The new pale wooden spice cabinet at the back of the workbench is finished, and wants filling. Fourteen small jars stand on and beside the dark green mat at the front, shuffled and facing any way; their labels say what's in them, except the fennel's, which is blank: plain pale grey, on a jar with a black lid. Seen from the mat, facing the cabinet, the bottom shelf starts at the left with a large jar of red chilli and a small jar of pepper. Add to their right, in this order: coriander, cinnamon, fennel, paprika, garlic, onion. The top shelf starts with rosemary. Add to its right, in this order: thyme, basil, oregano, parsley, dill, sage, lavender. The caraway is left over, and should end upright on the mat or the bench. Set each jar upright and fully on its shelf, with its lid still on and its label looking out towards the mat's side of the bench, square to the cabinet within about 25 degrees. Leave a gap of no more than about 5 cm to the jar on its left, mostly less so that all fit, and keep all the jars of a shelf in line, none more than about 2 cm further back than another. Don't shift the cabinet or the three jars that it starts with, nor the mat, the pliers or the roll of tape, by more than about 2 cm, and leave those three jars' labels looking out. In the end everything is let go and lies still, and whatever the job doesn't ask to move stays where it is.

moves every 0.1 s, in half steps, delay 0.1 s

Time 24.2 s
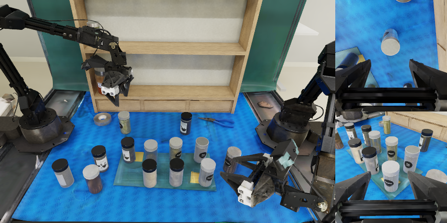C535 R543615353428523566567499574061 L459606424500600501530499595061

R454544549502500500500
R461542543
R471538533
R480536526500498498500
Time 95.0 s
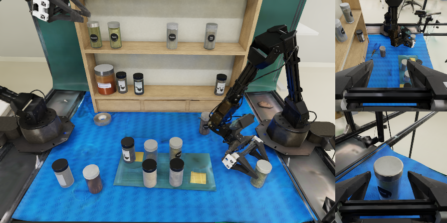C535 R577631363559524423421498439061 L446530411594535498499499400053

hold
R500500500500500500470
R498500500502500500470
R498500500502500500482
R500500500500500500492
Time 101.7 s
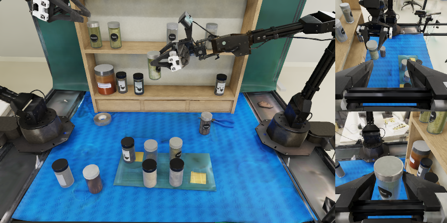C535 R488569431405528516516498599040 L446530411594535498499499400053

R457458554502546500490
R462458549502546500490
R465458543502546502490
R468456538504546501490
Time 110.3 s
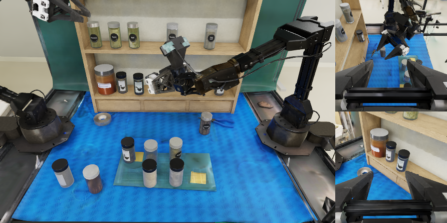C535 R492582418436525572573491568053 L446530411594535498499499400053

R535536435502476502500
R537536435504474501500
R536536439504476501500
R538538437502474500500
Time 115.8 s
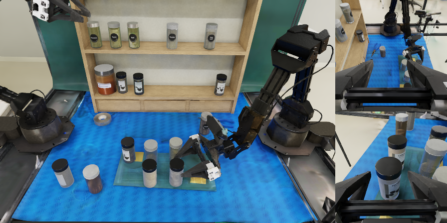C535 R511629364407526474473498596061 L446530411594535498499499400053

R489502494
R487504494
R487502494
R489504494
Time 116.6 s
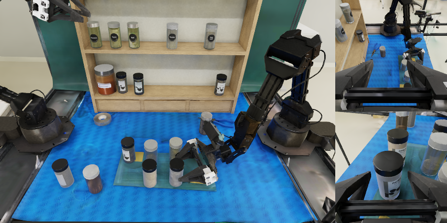C535 R510633364407526474472498596061 L446530411594535498499499400053

R493488495
R493488495
R493488497
R496492499
R498492498
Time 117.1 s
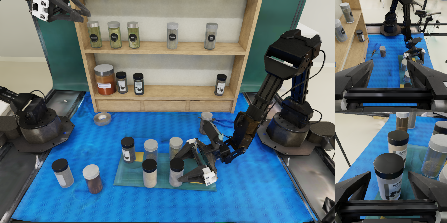C535 R509632363407525474472499596061 L446530411594535498499499400053

R500494498
R500496498
hold
R498496500
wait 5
R500500500500500500470
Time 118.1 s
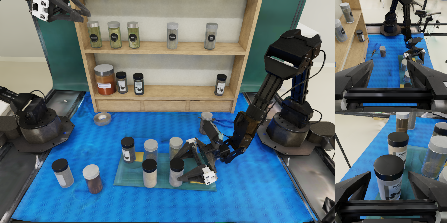C535 R509632363407525474472499596061 L446530411594535498499499400053

R500500500500500500470
R500500500500500500482
R500500500500500500492
R500500502500500500492
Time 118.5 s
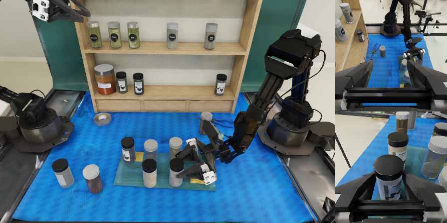C535 R509632363407525474472499596040 L446530411594535498499499400053

R500500500500500500492
R500474500
R498448500
R492416510501510506490
R487402521501520508490
R483406531497530509490
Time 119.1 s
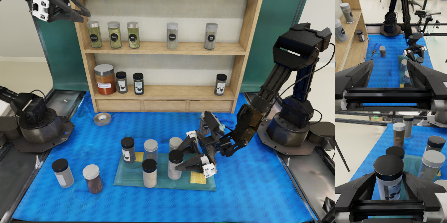C535 R507619366405522480479498598040 L446530411594535498499499400053

R482414534494536509490
R489450520495526505490
R497480505496512501490
R499496496
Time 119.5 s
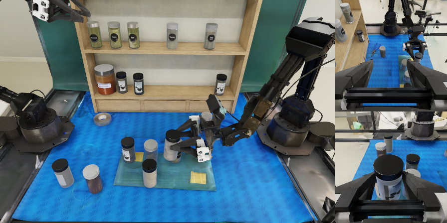C535 R505608371402518495495500600040 L446530411594535498499499400053

R499502494
R499500492
R501500492
R501500492
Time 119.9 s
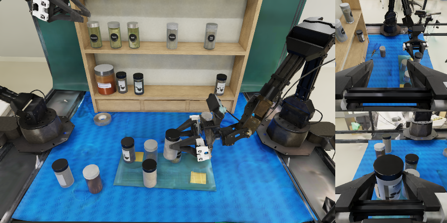C535 R505608370402518496496501600040 L446530411594535498499499400053

R501500494
hold
hold
hold
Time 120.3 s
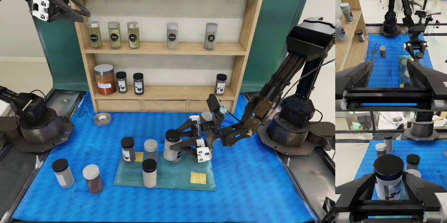C535 R505608370402518495495500600040 L446530411594535498499499400053

R497486515500508502490
R491466530500516502490
R487462553498530502490
R486466570494540503490
R488480581494546503490
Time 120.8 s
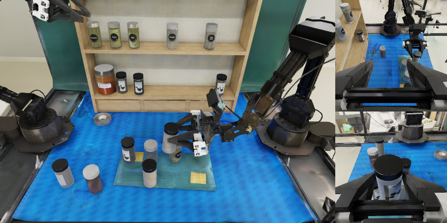C535 R503603376402517509509499600040 L446530411594535498499499400053

R491484585496548503490
R493492587496548501490
R495500588498548498490
R497508586500548498490
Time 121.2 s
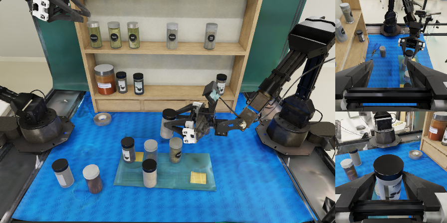C535 R502600389408516535536502593040 L446530411594535498499499400053

R501510585500548498490
R502510583499548496490
R504510582499548496490
R506510580499548496490
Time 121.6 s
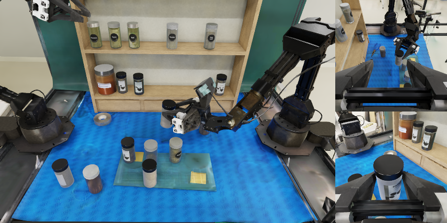C535 R502600402421517559560501580040 L446530411594535498499499400053

R508510580500548498490
R510510578500548498490
R511510575499548496490
R511508573501546496490
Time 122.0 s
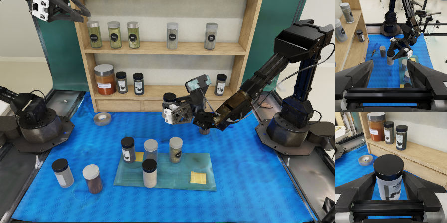C535 R504601414441519579580501560040 L446530411594535498499499400053

R513508573502546498490
R514508571500546498490
R514508571500548498490
R514506569500548498490
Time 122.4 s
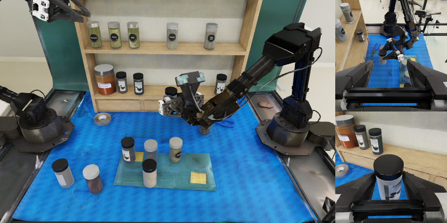C535 R505602425465520592594500535040 L446530411594535498499499400053

R516506566501546496490
R515506564499546496490
R515506562500546498490
R517506562500546498490
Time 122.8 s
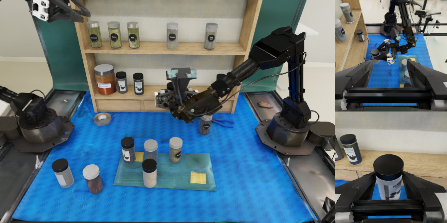C535 R508602435492521598600499508040 L446530411594535498499499400053

R517504560500546498490
R516504556500546498490
R515504552500546498490
R514504546500546500490
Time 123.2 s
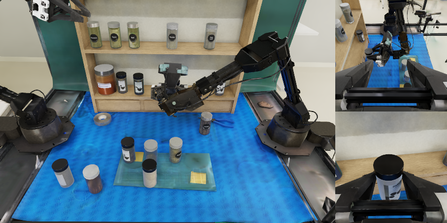C535 R510603444519521596598498481040 L446530411594535498499499400053

R516502544500548500490
R514502536498546500490
R514500532498546502490
R523502541498546502490
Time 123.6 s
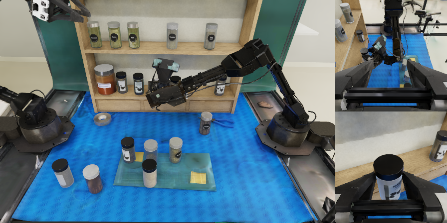C535 R511604449545523586589498454040 L446530411594535498499499400053

R533502549501544504490
R543504561500530502490
R548504563500516502490
R544504553502508502490
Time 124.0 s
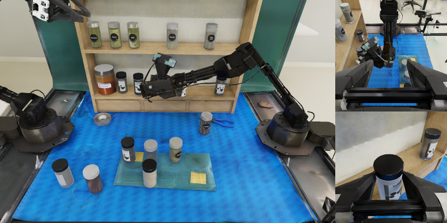C535 R517606458561523576579497438040 L446530411594535498499499400053

R538494542
R533490535
R528490532
R521490525
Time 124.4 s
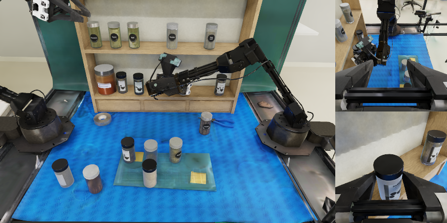C535 R522607463561523575578497438040 L446530411594535498499499400053

R518494521
R518494519
R517496517
R515494516
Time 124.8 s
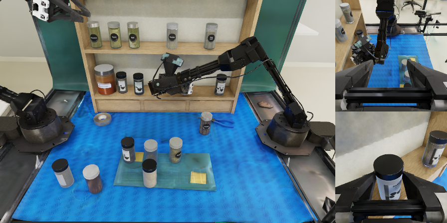C535 R524608466561523576578497438040 L446530411594535498499499400053

R513498514
R510500510
R509500506
R509498506
